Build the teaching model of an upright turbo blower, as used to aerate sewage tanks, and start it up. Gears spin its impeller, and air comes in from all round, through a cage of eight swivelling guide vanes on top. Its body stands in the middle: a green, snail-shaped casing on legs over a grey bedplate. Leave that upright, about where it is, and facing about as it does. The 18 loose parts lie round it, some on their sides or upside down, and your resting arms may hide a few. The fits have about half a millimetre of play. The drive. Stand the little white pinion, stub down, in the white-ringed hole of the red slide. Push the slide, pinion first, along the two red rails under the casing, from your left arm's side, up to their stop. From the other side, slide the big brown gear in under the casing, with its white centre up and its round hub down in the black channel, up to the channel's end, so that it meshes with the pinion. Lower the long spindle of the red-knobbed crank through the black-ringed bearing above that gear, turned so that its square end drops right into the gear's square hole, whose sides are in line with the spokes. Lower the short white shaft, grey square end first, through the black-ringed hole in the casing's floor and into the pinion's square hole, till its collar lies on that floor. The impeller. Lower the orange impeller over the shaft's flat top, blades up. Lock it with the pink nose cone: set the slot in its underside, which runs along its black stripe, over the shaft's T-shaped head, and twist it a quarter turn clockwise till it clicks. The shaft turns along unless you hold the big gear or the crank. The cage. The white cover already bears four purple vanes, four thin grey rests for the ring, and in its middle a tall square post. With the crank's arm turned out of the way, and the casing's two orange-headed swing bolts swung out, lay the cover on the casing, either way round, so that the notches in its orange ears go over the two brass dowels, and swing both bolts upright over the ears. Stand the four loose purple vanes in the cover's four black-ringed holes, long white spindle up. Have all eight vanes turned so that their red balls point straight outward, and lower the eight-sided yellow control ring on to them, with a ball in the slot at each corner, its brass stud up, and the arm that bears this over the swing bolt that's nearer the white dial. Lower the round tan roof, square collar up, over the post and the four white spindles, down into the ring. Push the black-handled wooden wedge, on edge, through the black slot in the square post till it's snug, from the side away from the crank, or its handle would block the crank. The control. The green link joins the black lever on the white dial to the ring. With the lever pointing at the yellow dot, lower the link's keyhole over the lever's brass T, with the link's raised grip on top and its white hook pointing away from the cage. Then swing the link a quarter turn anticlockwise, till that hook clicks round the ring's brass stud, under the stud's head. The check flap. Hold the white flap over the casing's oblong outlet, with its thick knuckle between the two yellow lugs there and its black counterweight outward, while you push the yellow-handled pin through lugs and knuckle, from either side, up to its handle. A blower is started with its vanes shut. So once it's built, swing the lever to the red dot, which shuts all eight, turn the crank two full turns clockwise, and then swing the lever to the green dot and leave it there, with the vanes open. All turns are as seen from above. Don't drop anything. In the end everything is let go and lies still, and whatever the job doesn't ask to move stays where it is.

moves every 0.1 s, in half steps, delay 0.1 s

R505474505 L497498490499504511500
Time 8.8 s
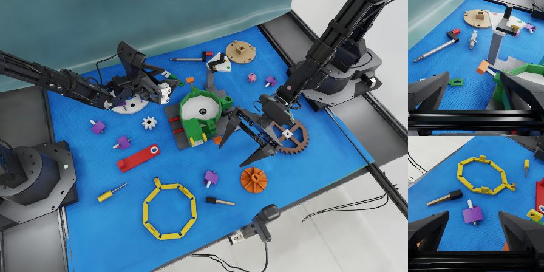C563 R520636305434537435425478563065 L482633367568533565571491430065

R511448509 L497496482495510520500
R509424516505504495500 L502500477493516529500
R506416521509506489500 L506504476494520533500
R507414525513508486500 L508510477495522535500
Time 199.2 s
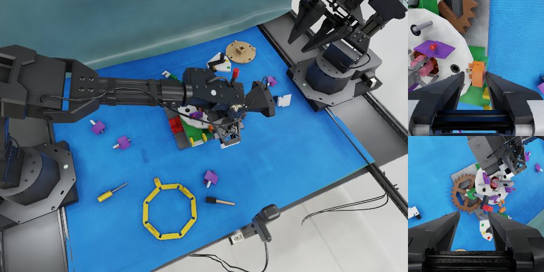C563 R554588350450582471414450507036 L513642328489596524535526410025

hold
R487484499498508492500 L500496500
R475468499497516482500 L503490495
R452466499495524474500 L504470491
R439472498494528471500 L506452486
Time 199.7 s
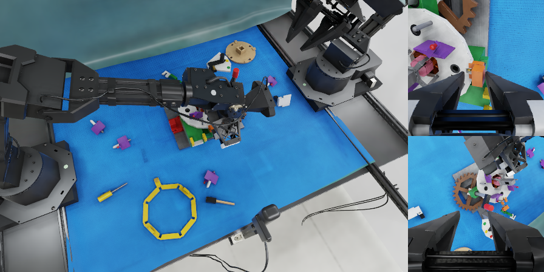C563 R552586350455585473411456511036 L512641328489596524535526410025

R435484499493528473500 L505428482500502494500
R440490500493526475500 L502414479499502490500
R450492499492520479500 L500420477499502488500
R453496503493518481500 L493424473497502488500
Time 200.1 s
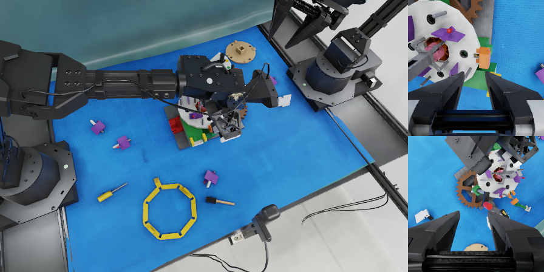C563 R541586350467592477407473526036 L511631327491597524536525410025

R454498504493518483500 L485424469496504486500
R452500505493520483500 L476422467496504485500
R464496504495514489500 L482446472497504488500
R462498506493514489500 L477450471497504488500
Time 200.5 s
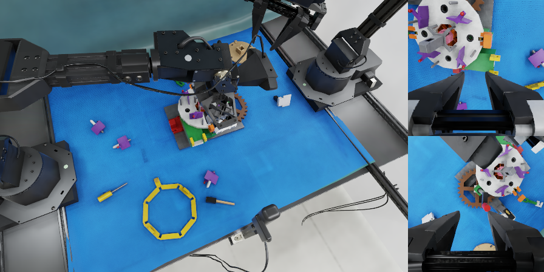C563 R533588350476595478408485536036 L508617325499597522538521410025

R458502507492516486500 L471450469495504489500
R451506511491518484500 L466438466494504485500
R463500510495514489500 L476456471497504488500
R464502512493514489500 L470460473497504488505
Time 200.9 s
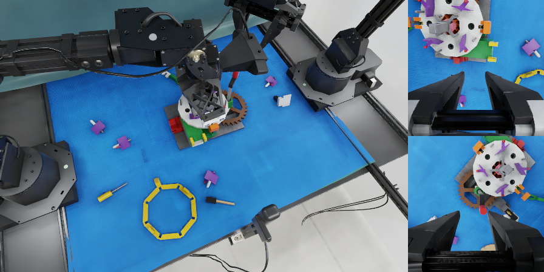C563 R526591352484596477411496545036 L502606322508598521539516409025

R459504511492516488500 L462460469494504487505
R451510518492518486500 L456450467493504483500
R464504514493514491500 L467466472495504489500
R465506516493514489494 L465472472495504489505
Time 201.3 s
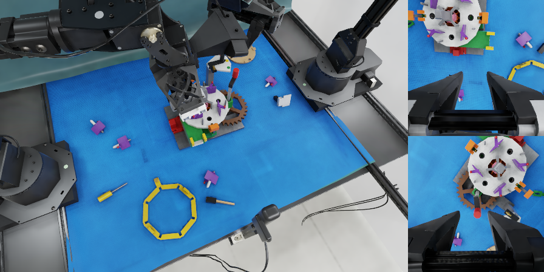C563 R519595354492597476415506553036 L495597319517597519540511409029

R461508517491516488494 L456474468494504487505
R452516521490518486500 L447466465495504483500
R465506518493514491500 L463478471495504489500
R466508520493514491500 L461486471495504489505
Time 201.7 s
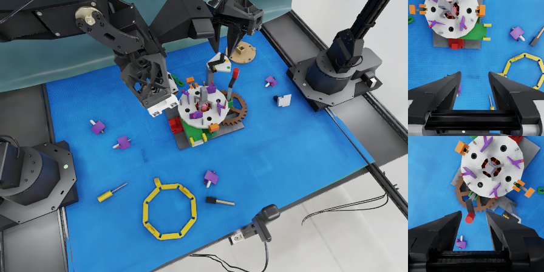C563 R512601357499596473422516560031 L485589315527595517540505408034

R462512521491514490500 L452490470494504487505
R456520529490518486500 L440484464493504483500
R467508524492514492500 L459494472495504489500
R470510525492514492494 L459504472494504487500
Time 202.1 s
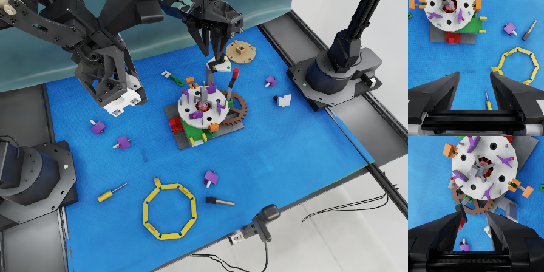C563 R506607361506595469429526566031 L475583311538591515540499408038

R466516526491514490494 L452512468494506485500
R461524533491518488500 L440510463493506481500
R472512526492514494500 L460512469495504489500
R473514528492514492500 L465532470493504491500
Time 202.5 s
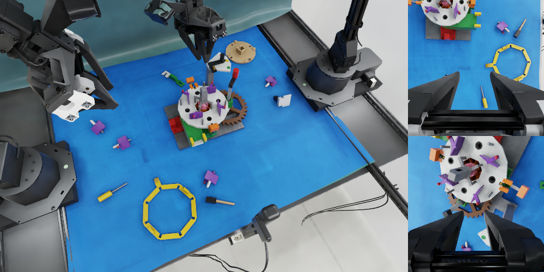C563 R500614365512593464439535571026 L464581307549586513538492408038

R469520531491516490500 L460552469493504489500
R465532539488518487500 L452560468492504486500
R466536543488520487500 L475546476493504491500
R468538544489520489500 L498530486
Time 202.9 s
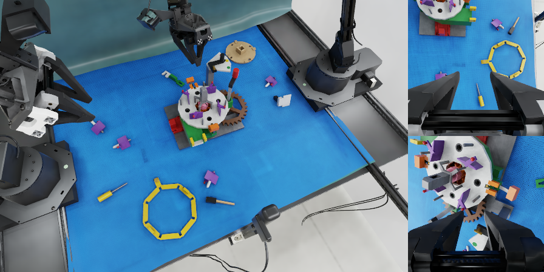C563 R495624371518589459450544574026 L454586303559580511536486408038

R473534538489518491500 L512522491497504505500
R481514528491512496500 L513520494498504507500
R485508521493508498500 L515520494496504509500
R489504513494508500500 L515518494496504509500
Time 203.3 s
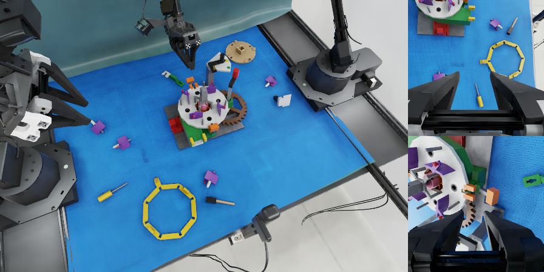C563 R492634377521585452462552576026 L453587303560579511536485408038

R491506511494508500500 L513514494498504507500
R491500511494506502500 L507506496
R492496510496506501500 L505502495
R492490510497504503500 L503500497
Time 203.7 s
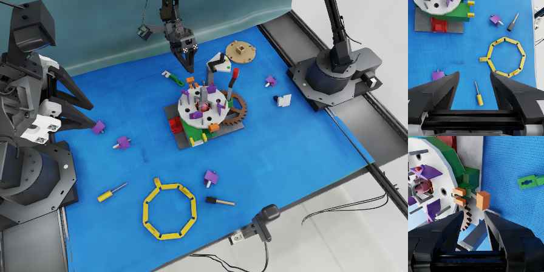C563 R492640378524583449468556576026 L454589303557581509536485408038

R492488508497504505500
R490486509497504505500
R490486509497504505500
R490484509497504505500
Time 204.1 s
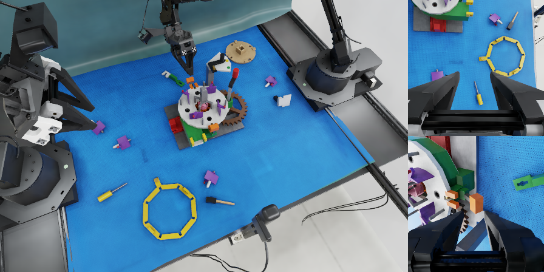C563 R491643379524582448471558576026 L455590302557582509535485408038

R491478507498502507500
R491474507498502507500
R491470507498500509500
R491470505498500509500
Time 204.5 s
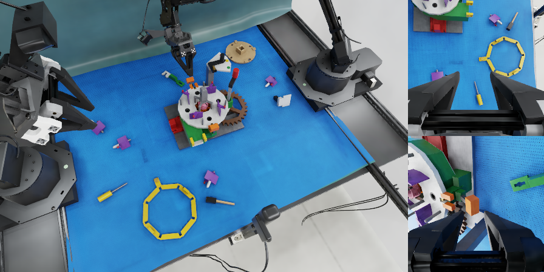C563 R491644380524581447472558576026 L455590302557581509535485408038

R493468504498500509500
R493470504500500508500
R493472504500500508500
R495474504500500506500
R494478502
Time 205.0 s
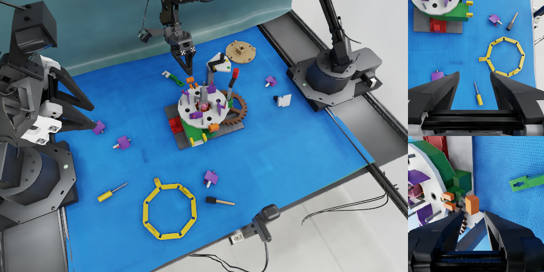C563 R491643380523581446472558576026 L455589302557581509535485408038

R498486501
R500492500
R500496500
hold
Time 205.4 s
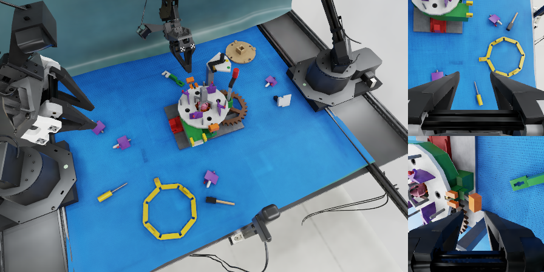C563 R490641380522581446471558576026 L455589302557581509535485408038

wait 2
R502514493
R505528488498500499500
R509538479
R515544473
R515542473
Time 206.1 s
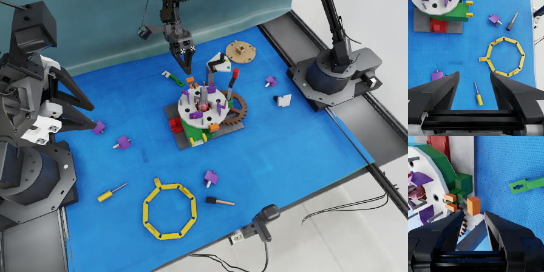C563 R490643380520581445471558576026 L455589302557581509535485408038

R515540473496496495500
R513528478496496495500
R512522484
R511522489
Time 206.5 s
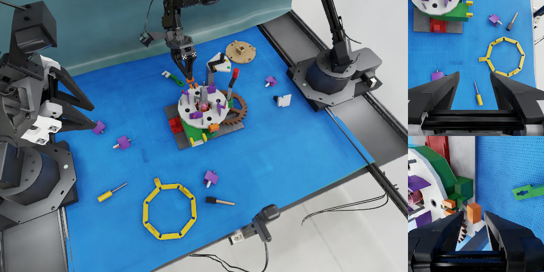C563 R490646377520581445470559575026 L455589302557581509535485408038

R512522491500498494500
R513512486505498496500
R516504481510498497500
R513490478515498502500
R511476478518500505500
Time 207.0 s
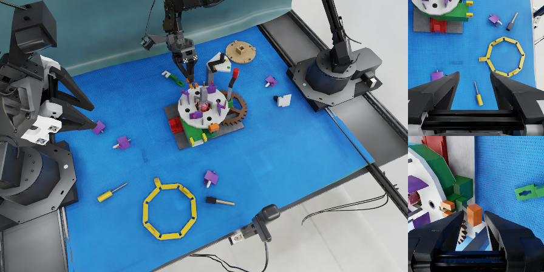C563 R492647376521583447470556577026 L455589302557581509535485408038

R510476476521500507500
R511480472521498507500
R512486470523498508500
R512490470522498506500
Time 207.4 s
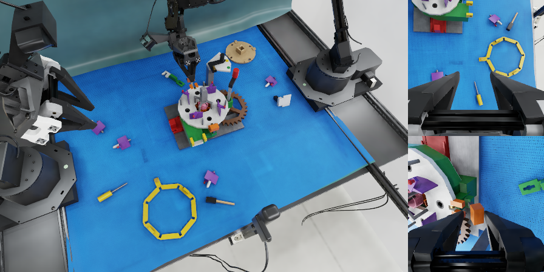C563 R493643374516589458468545583026 L455589302557581509535485408038

R513494472521498507500
R509498481514498505500
R510502483511498503500
R509504481511500501500
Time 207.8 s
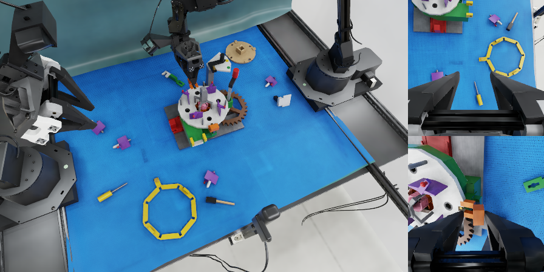C563 R494641371512594467466535587026 L455589302557581509535485408038

R510502476513500503500
R511502478511498501500
R507504481506498500500
R507504488
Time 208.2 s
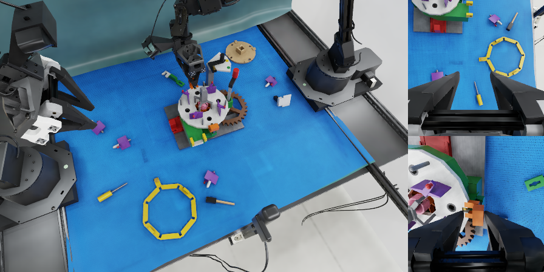C563 R494641369510596472466529589026 L455589302557581509535485408038

R506504492
R506502492
R506504492
R504504493
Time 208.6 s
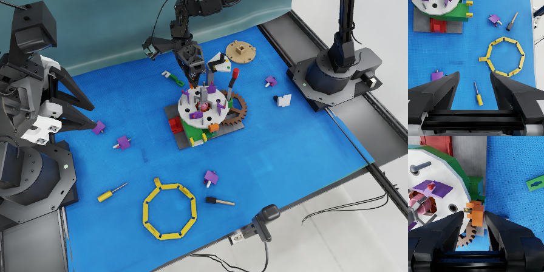C563 R495641369510596473466529589026 L455589302557581509535485408038

R503502495
hold
hold
hold
